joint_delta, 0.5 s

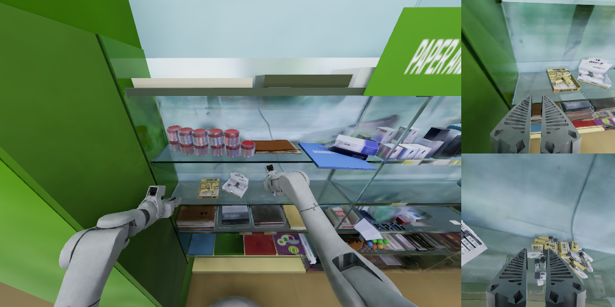R joints -36 -11 -14 -111 19 -77 -27, 678 -227 63, 73 -16 -67, 5 -96 28, 51. L joints 72 8 -16 -145 -1 69 -22, 521 302 98, 81 -8 -59, -10 -99 0, 25. Base. Camera 58 25 638, 87 0 -50, -1 -100 0

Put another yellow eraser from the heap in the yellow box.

R534494503533544486483501 L500500500500500500500501 B500500500
